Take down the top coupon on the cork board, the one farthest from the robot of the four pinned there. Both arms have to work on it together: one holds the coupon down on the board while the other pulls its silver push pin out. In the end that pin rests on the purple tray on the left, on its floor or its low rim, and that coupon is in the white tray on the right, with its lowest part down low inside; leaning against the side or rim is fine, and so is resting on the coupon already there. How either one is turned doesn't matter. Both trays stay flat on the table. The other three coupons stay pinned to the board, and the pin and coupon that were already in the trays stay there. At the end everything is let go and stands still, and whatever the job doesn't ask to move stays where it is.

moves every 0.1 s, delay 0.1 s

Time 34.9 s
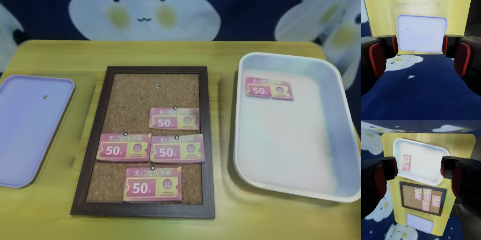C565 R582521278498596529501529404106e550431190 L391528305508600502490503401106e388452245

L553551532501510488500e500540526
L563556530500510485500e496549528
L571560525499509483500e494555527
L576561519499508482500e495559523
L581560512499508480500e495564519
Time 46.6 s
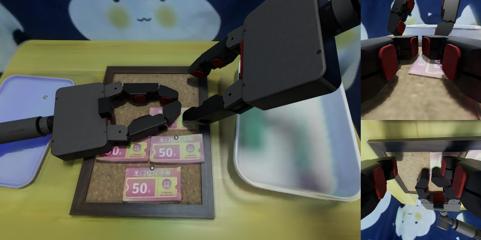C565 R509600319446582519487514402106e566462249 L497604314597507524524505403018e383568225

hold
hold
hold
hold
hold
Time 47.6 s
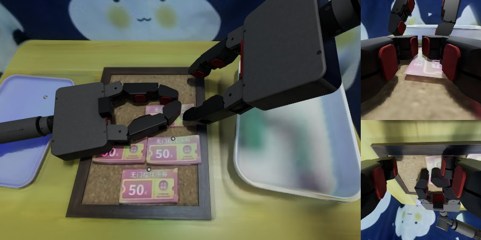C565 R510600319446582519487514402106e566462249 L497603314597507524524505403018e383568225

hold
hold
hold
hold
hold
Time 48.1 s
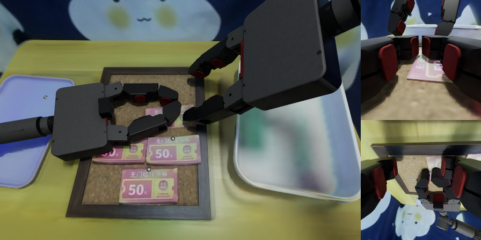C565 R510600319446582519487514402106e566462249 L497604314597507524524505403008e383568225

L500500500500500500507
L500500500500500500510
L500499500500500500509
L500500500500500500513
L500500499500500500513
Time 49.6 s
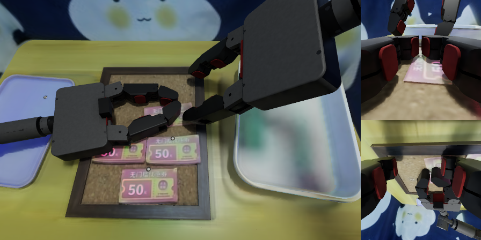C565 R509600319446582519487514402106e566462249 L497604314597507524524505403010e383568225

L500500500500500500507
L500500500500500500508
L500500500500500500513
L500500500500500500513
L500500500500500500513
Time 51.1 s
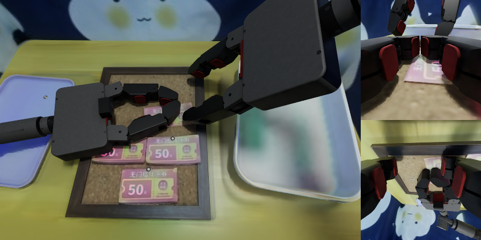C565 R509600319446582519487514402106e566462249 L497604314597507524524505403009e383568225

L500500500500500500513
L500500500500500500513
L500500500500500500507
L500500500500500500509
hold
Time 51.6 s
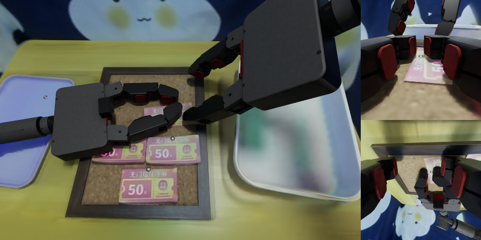C565 R509600319446582519487514402106e566462249 L497604314597507524524505403023e383568225

hold
hold
hold
hold
L500496500500500500526
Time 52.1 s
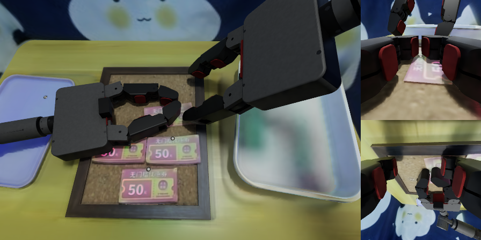C565 R509600319446582519487514402106e566462249 L497604314597507524524505403011e383568225

L500492500500500500527
L495492498500500500512
L491491497500500500515
L487494496499500500516
L485494496500500500524
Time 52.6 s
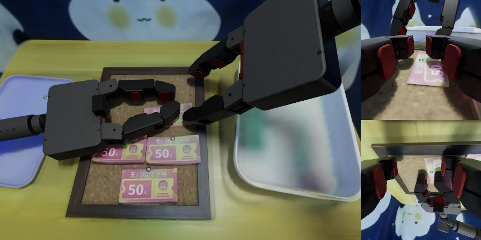C565 R509600319446582519487514402106e566462249 L494600314597507525524505403049e382570222

L486496496500500500540
L487497496500500500540
L491499498500500500517
L495501499500500500517
L498501499499500500505
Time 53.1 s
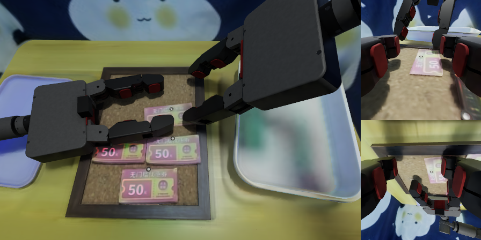C565 R509600319446582519487514402106e566462249 L488599312597508525524506403105e378571220

hold
hold
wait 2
R500497500
R499494500
R495495500
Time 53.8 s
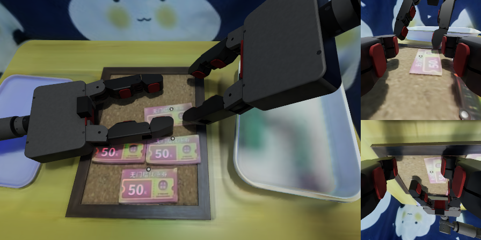C565 R510600319447582519487514402106e566462249 L488599312597508524524505403106e378571220

R492497501
R495501501
R499505500
R500505500
R499504500
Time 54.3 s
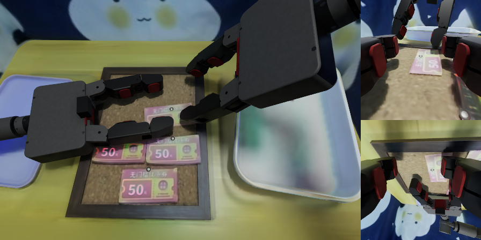C565 R508600319447583519487514402106e565462249 L488599312597508525524505403106e378571220

R500503500
hold
hold
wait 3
L502502500501501499469
L503505500500501499469
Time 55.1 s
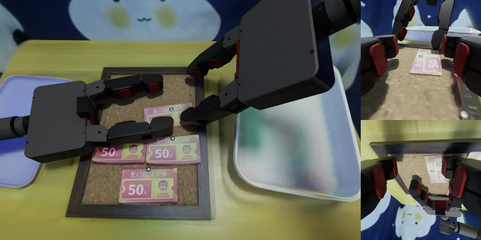C565 R508601320447582519487514402106e565463249 L488600311597508524524505403090e378571220

L506506502500501500479
L508507502500502500492
L509506502
L510506503500501500485
L508505502501500500492
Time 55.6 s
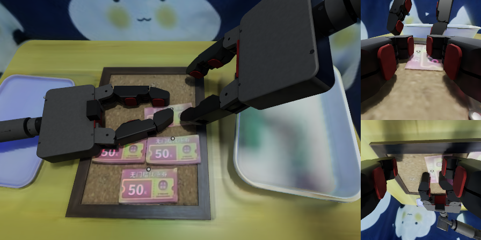C565 R508601320447582519487514402106e565463249 L492604311597507522521504402037e380568225

L505504502
L502503502500500500491
L502502500
L504501500501500500481
L505502501500500500473
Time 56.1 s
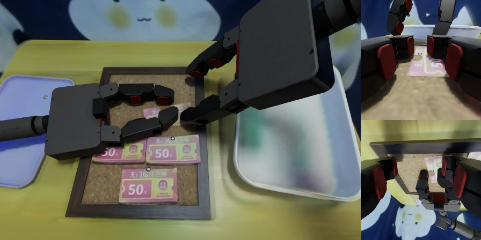C565 R508601320447582519487514402106e565463249 L494604313597506522522505402020e382566228

L507501502
L508501502
L507500501
L505501501
L503501500
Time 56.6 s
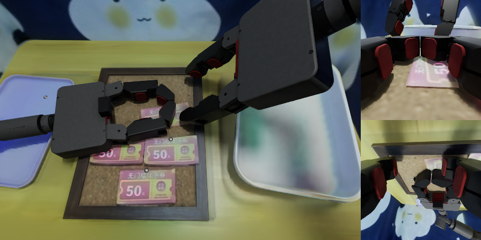C565 R508601320446582519487514402106e565463249 L497604314597506522522505403002e383565230

hold
hold
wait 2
L499496500
L499491500
R501501500 L494491498
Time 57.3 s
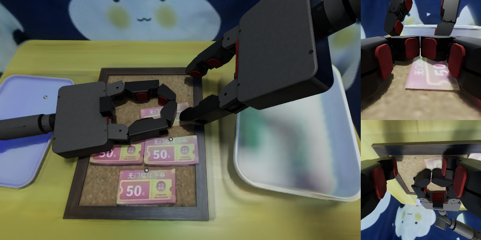C565 R508601320446582519487514402106e565463249 L498603314597507522522505402002e383566228

R502501500 L488492497
R505500501 L486495497500499499540
R507501502 L486496497500499499540
R507501501 L490497498501499499540
R508500501 L494499498501499499540
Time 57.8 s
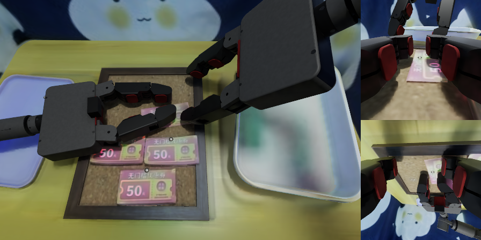C565 R508601320446582519487514402106e566463250 L492601312597506523522505403057e380569224

R506500502 L497499500500499499540
R504501501 L498501500500500499526
R502496500 L499501500500500499507
R501492500
R496494500
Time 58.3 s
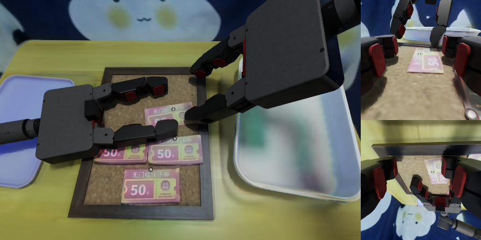C565 R511600320446582519487514402106e567463250 L491602311597505523523504403106e380569223

R492496501 L501500500
R494498500
R499499501
R500500500
hold
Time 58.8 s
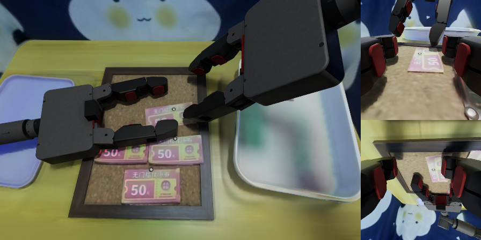C565 R510599321447582519487514402106e566462249 L491602311597505523523504403106e380569223

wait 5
L501501500500500500464
L503501499500500500464
L505502500500500500485
L508504501500500500491
L509505501
L508505501500500500485
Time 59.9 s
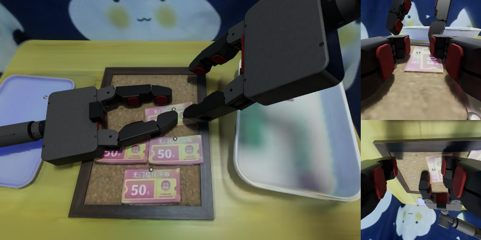C565 R510599321447582519487514402106e566462249 L493603311597505523523504403047e381569224

L505505502500500500493
L503505502500500500513
L502504500500500500492
L501503500
L501502500500500500487
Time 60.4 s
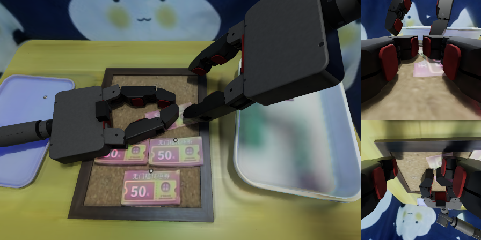C565 R510599321447582519487514402106e566462249 L496604312597504523523505403025e383567227

L501501500500500500477
L504501501
L508501501
L508501502
L507501502
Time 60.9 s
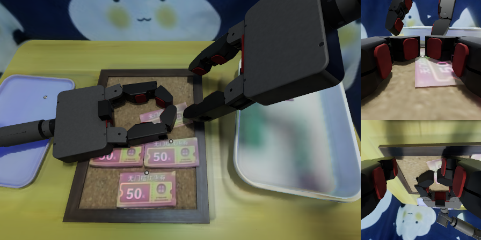C565 R510599321447582519487514402106e566462249 L497604313597504524524505403002e383567227

L504500501
hold
hold
hold
R498500500500498504500
R497500500500496508500
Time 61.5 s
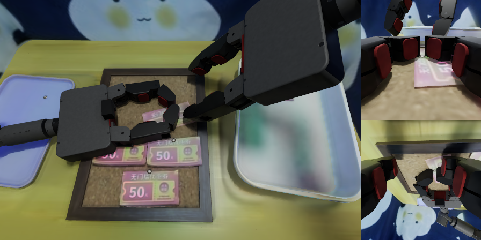C565 R509599320446582519488514402106e567463250 L498604314597504524524505403002e384566228

R496501500499494510500
R496501501499493511500
R497503500499495508500
R498506499499498504500
R500505499
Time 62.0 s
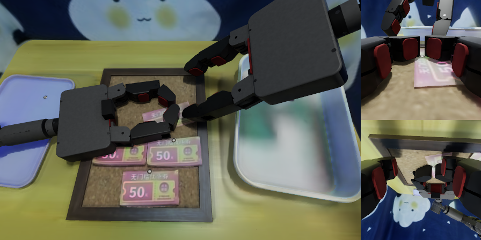C565 R508600321432573512494512401106e578474257 L498604314597504524524505403002e384566228

R500504499
R500504500
R499503500
hold
hold
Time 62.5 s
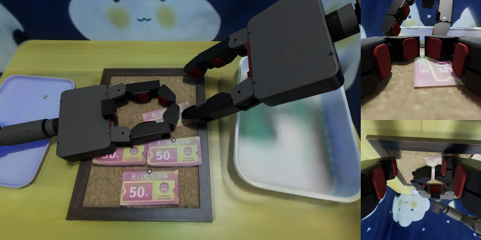C565 R508601321432572512495511401106e579476257 L499604314597504524524505403002e384566228

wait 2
R501501500 L500499500
R500502500 L499498500
L500496500
L500495501
L500494501
L500494500
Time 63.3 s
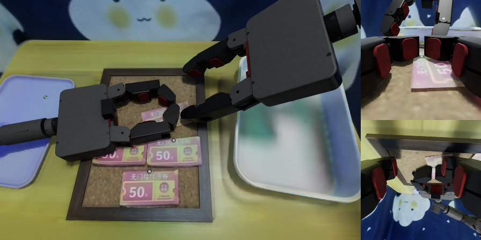C565 R507601321431572512495511401106e579476257 L499603314597504524524505403002e384567227

L500493500
L500493500
L500491500
L500490500
L500490499
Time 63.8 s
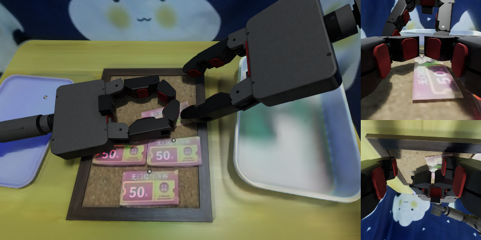C565 R507601321431572512495512401106e579476257 L499599314597504524524505403002e384568225

L500491499
L500492500e493501498
L500492500e492500499
L500493500
L500495500
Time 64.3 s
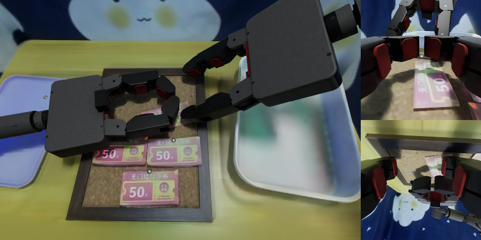C565 R507601321431572512495512401106e579476257 L499595314597504524524505403002e382569224

L500497500
hold
hold
hold
R500499500 L499500500500499500500
R500498500 L497500502501498500500
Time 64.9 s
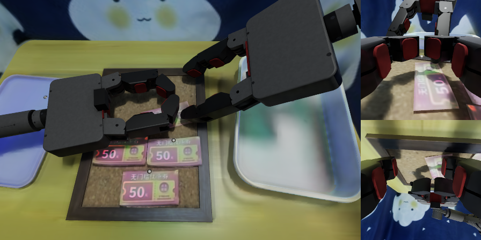C565 R507601321431572512495512401106e579476257 L499594314597504524524505403002e382569223

R501495500 L495500504502497500500
R501492500 L493500505502495500500
R501493500 L490499506502494500500
R500495500 L489499507502493500500
R499498500500501499500 L487500508502492500500
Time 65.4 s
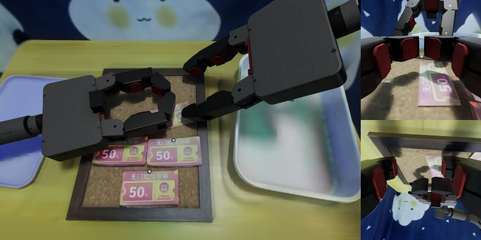C565 R507599321432572512495512401106e578474257 L495594316595503531531508405002e381573216

R497499501500503498500 L484500509503491500500
R495499503500504497500 L481499510503489500500
R494499503500505496500 L479500509503488500500e496509465
R493499504500507495500 L475500508502486500500e495508461
R491499505500508494500 L472499507501485500500
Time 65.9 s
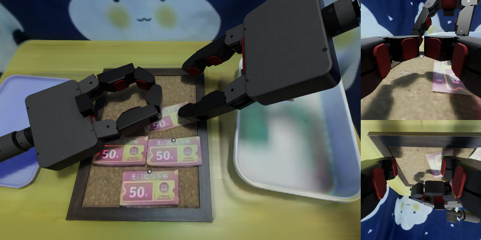C565 R506599321437576516490512401106e573469254 L485593322587501550549513414002e381578201

R490498505500508493500 L470499505500486500500
R491498504500508493500 L469499503500486501500
R493499504500506495500 L470500500499487501500
R495500503500505497500 L469500499499487500500
R497503501500503498500 L469500497498488499500
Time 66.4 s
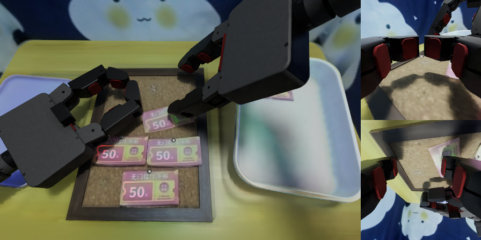C565 R501599323448582523479514403106e561462248 L470593324571502570569513429002e382579180

R499506500 L469499496498489499500e494495468
R499505500e508502504 L470499496498489500500e492494471
R500504500e510501505 L470500495497489500500
R501502502 L470500494497490499500
R500501502500499500500 L469500494497490499500
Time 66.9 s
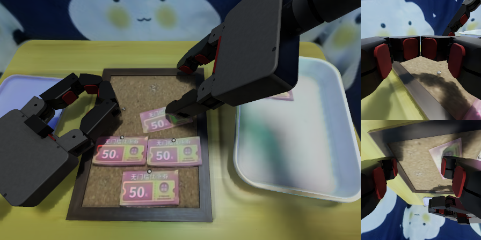C565 R500600324449582525477514404106e560463248 L453593322555505584583510445002e382576162

R499501504 L469500494497491499500
R498500505 L469500494498491499500e500491478
R499500507501498500500 L469500495498491499500e501491479
R499500508 L469500495498491500500
R499500507 L470501495498491500500
